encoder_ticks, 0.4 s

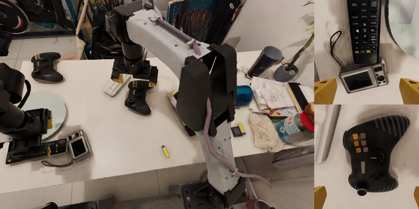R joints 28 132 122 -82 1 42, 391 -21 109, -1 -1 -100, -24 -97 1, 94. L joints 5 80 56 -67 0 -89, 217 250 108, -2 0 -100, 100 7 -2, 68. Camera 56 -7 578, 44 -14 -88, -15 -98 8
2365,3546,3437,1120,2055,2529,94,2105,2960,2685,1283,2048,1037,68

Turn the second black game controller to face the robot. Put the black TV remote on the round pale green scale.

2365,3530,3311,1231,2056,2529,94,2106,2979,2597,1388,2051,1038,68
